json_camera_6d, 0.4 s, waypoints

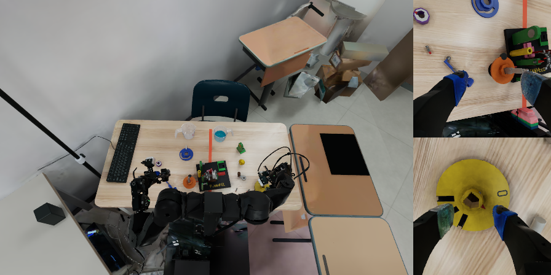R 338 280 1265, -33 58 75, -38 -81 45, 41. L -220 180 1112, 34 -11 93, 92 -17 -36, 55. Camera 1268, 2 -50 -87
{"right": {"position": [0.338, 0.280, 1.265], "rotation": [-0.866, 0.137, -0.481, -0.380, -0.806, 0.454], "gripper": 0.041}, "left": {"position": [-0.220, 0.180, 1.112], "rotation": [-0.195, -0.980, -0.044, 0.919, -0.167, -0.358], "gripper": 0.055}}

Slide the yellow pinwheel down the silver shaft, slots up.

{"right": {"position": [0.335, 0.289, 1.274], "rotation": [-0.867, 0.129, -0.481, -0.373, -0.809, 0.455], "gripper": 0.041}, "left": {"position": [-0.220, 0.180, 1.112], "rotation": [-0.195, -0.980, -0.044, 0.918, -0.167, -0.359], "gripper": 0.056}}
